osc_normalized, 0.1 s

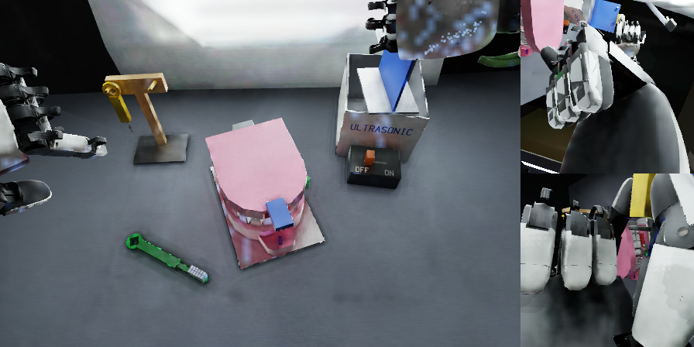R 593 -149 255, 63 -3 -78, -4 -100 0, 14, tips 39 91 67, 40 53 73, 25 72 4, 39 72 -9, 54 69 -26. L 403 271 206, -1 -40 -92, 34 -86 37, 62, tips 26 -112 72, 31 -28 75, 17 -69 6, 32 -69 -7, 46 -70 -20. Camera 180 42 485, 59 3 -81, -1 -100 -5

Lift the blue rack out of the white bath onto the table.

[-0.065, -0.004, 0.002, 0.002, 0.002, 0.005, 1.00, 0.000, 0.000, 0.000, 0.000, 0.000, 0.000, 0.000, 0.000, 0.000, 0.000, 0.000, 0.000, 0.000, 0.000, 0.000, 0.000, 0.000, 0.000, 0.000, 0.000, 0.000, -0.20, 0.000, 0.000, 0.000, 0.000, 0.000, 0.000, 0.000, 0.000, 0.000, 0.000, 0.000, 0.000, 0.000, 0.000, 0.000]
